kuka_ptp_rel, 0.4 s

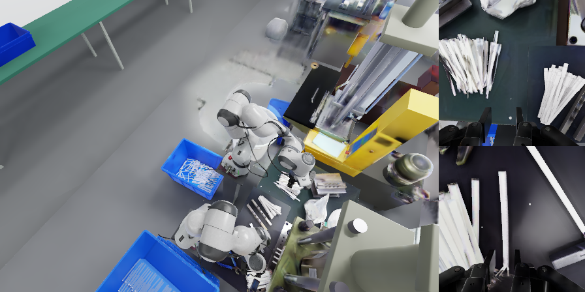R joints -12 9 23 -161 42 181 123, 403 -247 103, 19 9 -98, -41 91 0, 26. L joints 0 -33 -6 -160 -3 129 -4, 350 252 290, 3 1 -100, 0 -100 -1, 33. Camera 191 -369 1555, -26 43 -87, 86 51 0

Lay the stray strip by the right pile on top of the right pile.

R: PTP_REL {A1 -1.47, A2 2.85, A3 1.51, A4 1.26, A5 2.01, A6 1.60, A7 -2.39}
R: GRIP(26.4)
L: GRIP(32.6)
